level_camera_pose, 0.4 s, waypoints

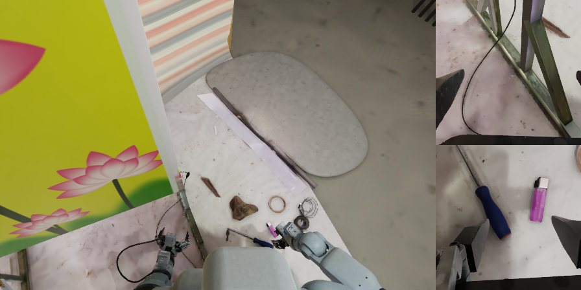R 303 1413 251, -24 93 27, 75 0 67, 63. L -158 1325 264, 10 60 80, 99 2 -15, 101. Camera 1549, 2 89 46, 100 -2 0
R576853313476593527575500567063 L461831316510560580599502485101

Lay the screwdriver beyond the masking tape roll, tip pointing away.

R563874310469594513539500592055
